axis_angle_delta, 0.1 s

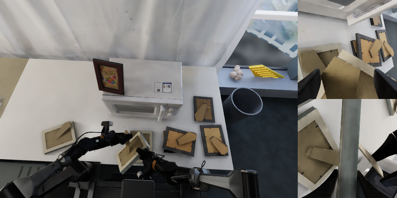R 98 -8 170, 39 58 -71, 31 65 70, 21. L 178 81 168, 39 -71 -59, -19 -68 70, 67. Camera 4 -38 992, 43 1 -90, 7 -100 2

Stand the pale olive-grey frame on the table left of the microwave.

right position: 0.0 0.3 0.6; rotation: 0.99 -0.04 0.10 1.4; gripper: 0.0
left position: -0.3 0.7 0.3; rotation: 0.82 -0.34 -0.46 0.9; gripper: 6.7
